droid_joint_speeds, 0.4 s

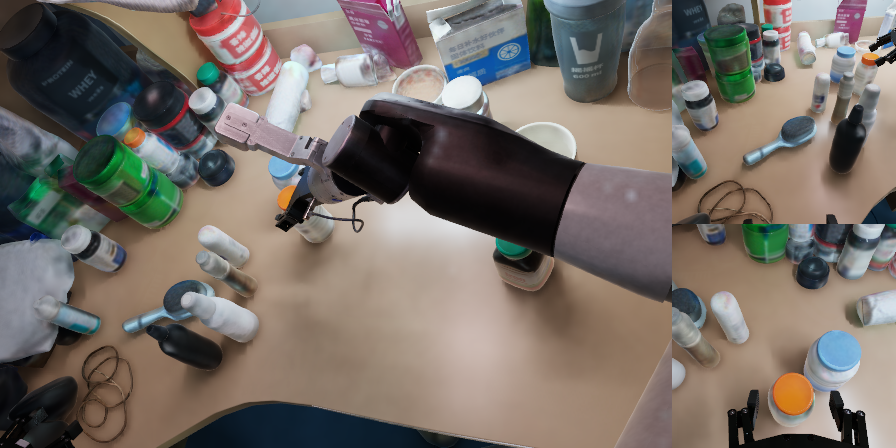R joints 51 35 -63 -94 55 42 4, 506 27 117, 45 63 -64, 82 -58 0, 68. L joints 53 26 -56 -119 -25 24 -59, 263 414 143, 74 -35 -57, -43 -90 0, 69. Camera 74 -235 706, 51 29 -81, -13 -91 -40

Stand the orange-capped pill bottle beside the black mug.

[0.00, -0.08, -0.04, 0.11, -0.04, -0.05, 0.01, 0.06, 0.00, 0.00, 0.00, 0.00, 0.00, 0.00, 0.00, 0.00]
